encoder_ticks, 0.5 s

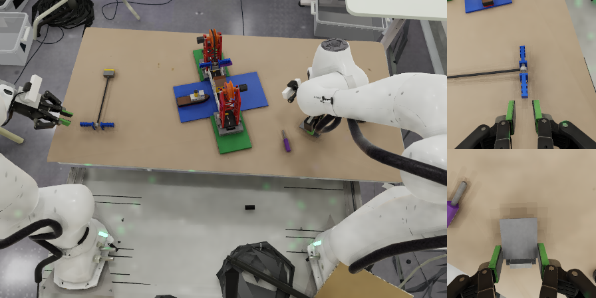R joints 35 -13 -22 -148 -10 128 -31, 376 -336 40, -14 -9 -99, 81 -58 -6, 44. L joints 13 -2 25 -142 -39 103 147, 355 487 58, 2 -76 -65, -100 -3 0, 23. Camera -224 -27 1051, 44 0 -90, 4 -100 2
2443,1903,1796,358,1939,3499,1699,44,2194,2021,2328,428,1605,3221,3724,23

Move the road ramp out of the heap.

2440,1934,1797,371,1891,3525,1679,4,2194,2021,2328,428,1605,3221,3724,23
